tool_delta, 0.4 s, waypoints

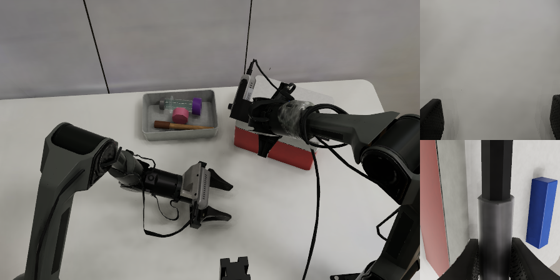R 153 764 608, 24 78 57, 30 -62 72, 19. L 38 884 464, 90 42 -7, -7 -1 -100, 71. Camera 919, 0 81 59, 100 0 0

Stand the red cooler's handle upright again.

R498561511490500500481 L500500500500500500501
